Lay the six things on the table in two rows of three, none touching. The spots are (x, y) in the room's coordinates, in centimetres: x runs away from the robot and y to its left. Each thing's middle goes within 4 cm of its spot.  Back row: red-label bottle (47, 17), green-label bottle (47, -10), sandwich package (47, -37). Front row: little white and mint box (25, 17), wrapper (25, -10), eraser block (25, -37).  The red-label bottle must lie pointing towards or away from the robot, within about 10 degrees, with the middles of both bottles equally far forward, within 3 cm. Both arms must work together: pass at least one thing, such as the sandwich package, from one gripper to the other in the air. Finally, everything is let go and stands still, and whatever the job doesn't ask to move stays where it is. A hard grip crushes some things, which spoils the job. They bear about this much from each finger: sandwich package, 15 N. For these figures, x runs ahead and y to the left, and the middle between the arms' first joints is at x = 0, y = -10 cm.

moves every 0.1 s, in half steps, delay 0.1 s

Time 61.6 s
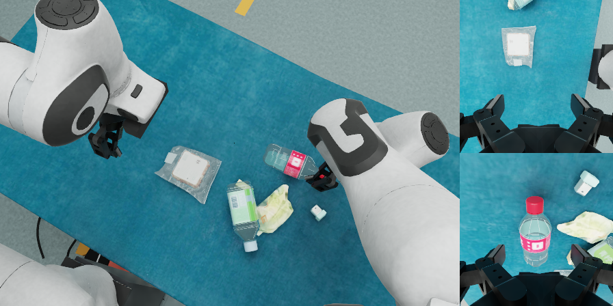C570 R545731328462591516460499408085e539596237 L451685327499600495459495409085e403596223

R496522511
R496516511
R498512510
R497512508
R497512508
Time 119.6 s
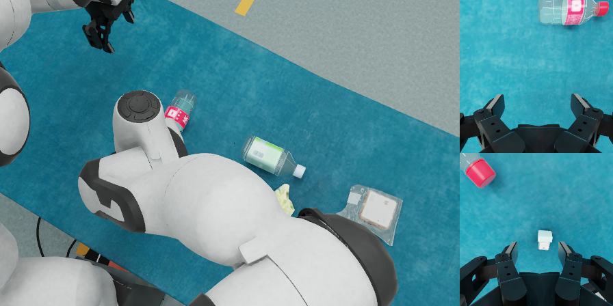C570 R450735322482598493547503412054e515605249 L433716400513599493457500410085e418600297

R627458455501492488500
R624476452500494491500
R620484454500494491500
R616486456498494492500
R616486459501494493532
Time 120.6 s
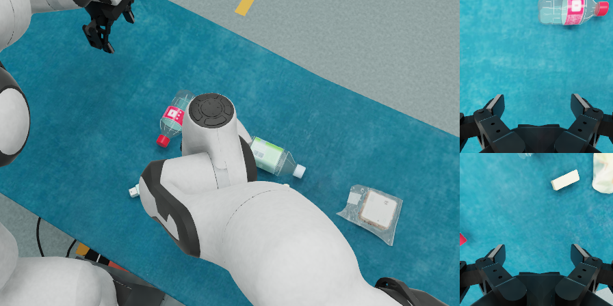C570 R486732316490599494555501416085e524595235 L433716400513599493457500410085e418600297

R610490461504496494500
R611492463504496494500
R608492465504496494500
R609496464505496493500
R610498466505496493500
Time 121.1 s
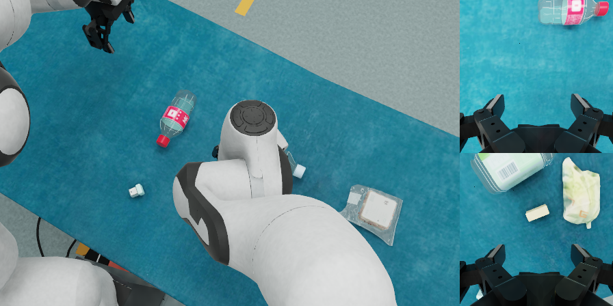C570 R504731314493600495558500418085e527593230 L433716400513599493457500410085e418600297

R608500465505496493500
R601508466505494493500
R589512467505494493500
R574516468505494493500
R561514470504494494500
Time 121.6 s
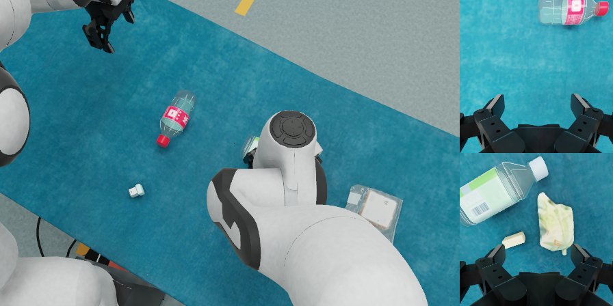C570 R521734312497600498561500421085e530592228 L433716400513599493457500410085e418600297

R550512471503496496500
R537508475
R527512478503498496500
R520514481
R515520481
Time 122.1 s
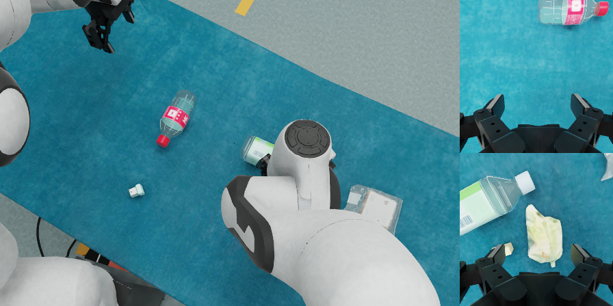C570 R526736310499600499564500423085e531592228 L433716400513599493457500410085e418600297

R515524481
R516526483501500497500
R516526483
R514520484
R512514483
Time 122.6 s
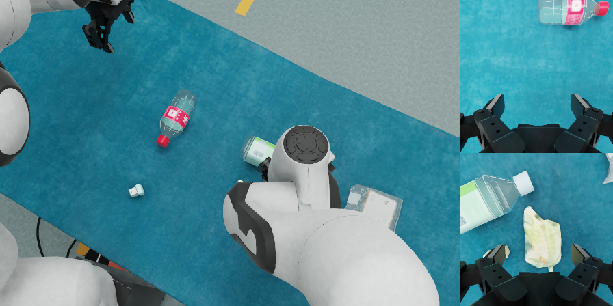C570 R527739310499600500565500424085e531593230 L433716400513599493457500410085e418600297

R510508484
R510506484
R511504486
R511504486
R509504487
R504502489
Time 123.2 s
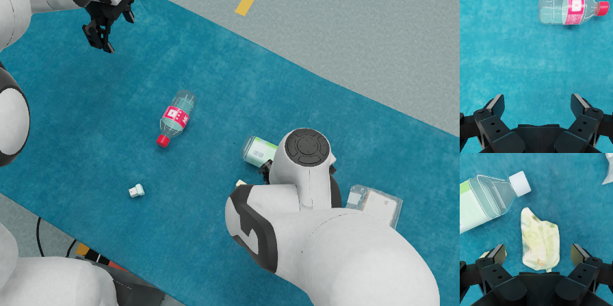C570 R529740309500600499565500424085e532593231 L433716400513599493457500410085e418600297

R499498494
R496496496
R495494498
R497494499
R500494500
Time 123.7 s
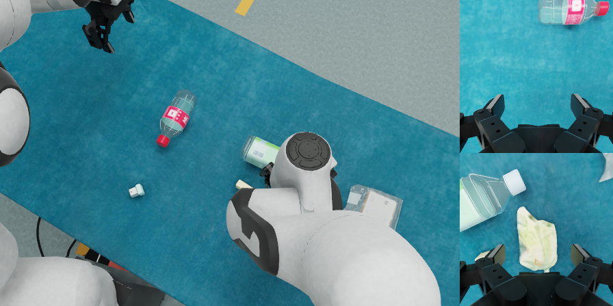C570 R528740308500600500564500423085e532593231 L433716400513599493457500410085e418600297

R502496499
hold
hold
hold
hold
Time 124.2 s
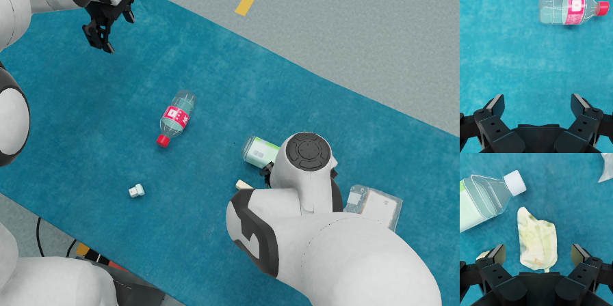C570 R528740308500600500564500423085e532593231 L433716400513599493457500410085e418600297

hold
R503526501
R505548502
R506564504500498500500
R504562504
R505562506
R504556509
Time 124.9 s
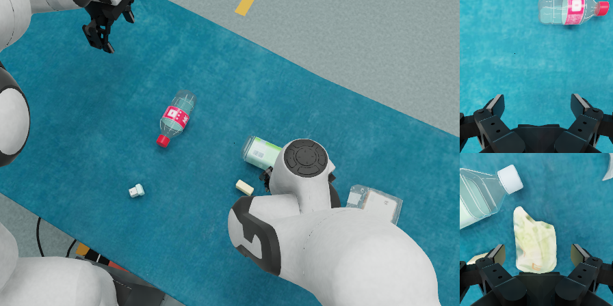C570 R529746307500600500565500424085e533595235 L433716400513599493457500410085e418600297

R505548511
R504538513
R503534514
R502532517
R502532517
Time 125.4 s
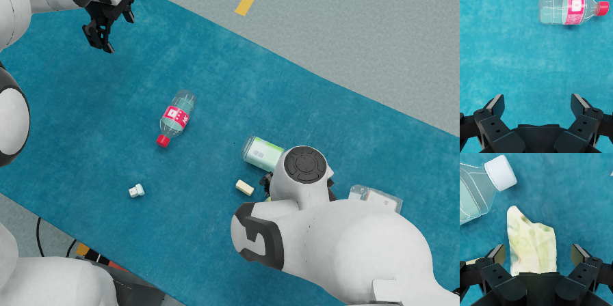C570 R529751306500600500565500424085e534597240 L433716400513599493457500410085e418600297

R502532517
R502532517
R502532517
R500528518
R499524516
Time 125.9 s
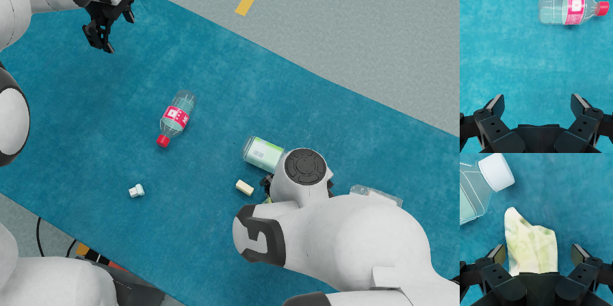C570 R529754306500600500565500424085e535599242 L433716400513599493457500410085e418600297

R499520516
R499516516
R501514515
R501514515
R500514513
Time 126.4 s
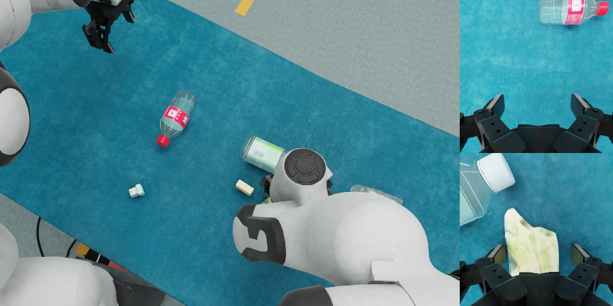C570 R530755307500600500565500424085e535599244 L433716400513599493457500410085e418600297

R498512510
R498508505
hold
hold
R502496499
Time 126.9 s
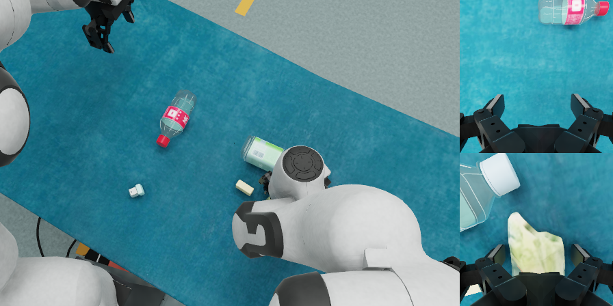C570 R529757309500600500565500424085e534601246 L433716400513599493457500410085e418600297

R502494499
R501496497
R501496497
R501496497
R501496497
R501496497
R501496497
R501496497
R501496497
R501496497
R500498496
R502498495
R502500495
R500500496500500500467
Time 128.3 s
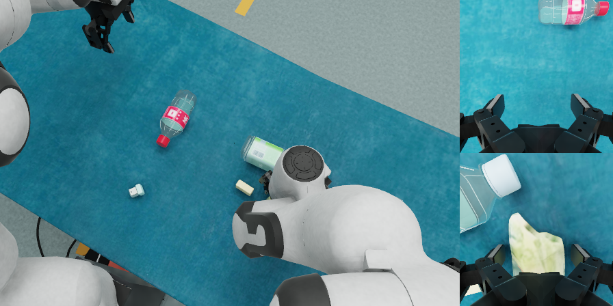C570 R529756309500600500565500424085e534601246 L433716400513599493457500410085e418600297

R501500497500500500467
R500500500500500500470
R501500502500500500480
R500506500498500501486
R498506501498500501486
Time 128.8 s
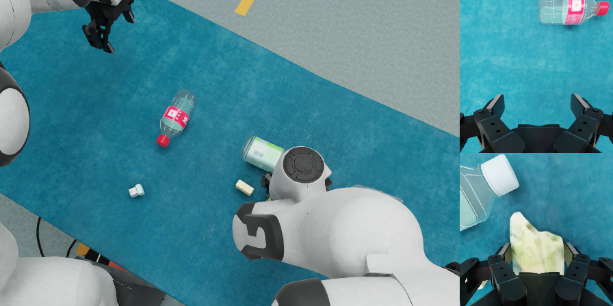C570 R529756308500600500565500424066e534600245 L433716400513599493457500410085e418600297

R499506503498500501486
R499506503
R499504503
R499504503
R499504503
R499504503
R499504503
R499504503
R499504503
R499504503
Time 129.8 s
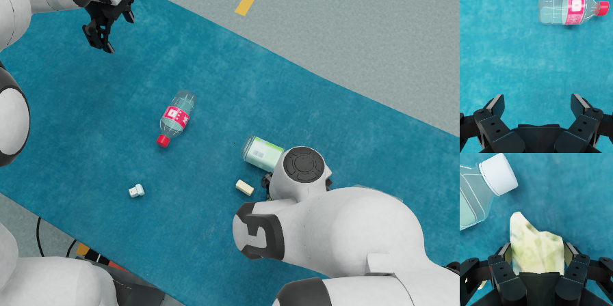C570 R529756308500600500565500424066e534600245 L433716400513599493457500410085e418600297

R499504503
R499504503
R499504503
R496468500
R491430495
R469422477
R450420458
R440430442
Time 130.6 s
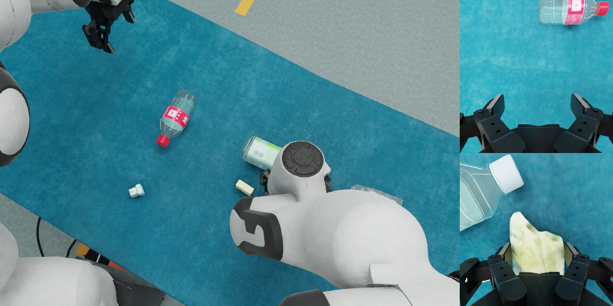C570 R526750308499600499564500423066e533598241 L433716400513599493457500410085e418600297

R432452425
R428466417501502497490
R428476417
R429488419
R429498424504504498490
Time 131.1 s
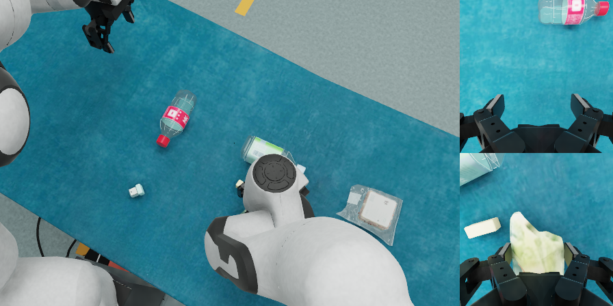C570 R513747297500600497565498424066e529594233 L433716400513599493457500410085e418600297

R437504431506506499490
R456514451506504499490
R477524467506504499490
R492528484506502499490
R500536491504502500490
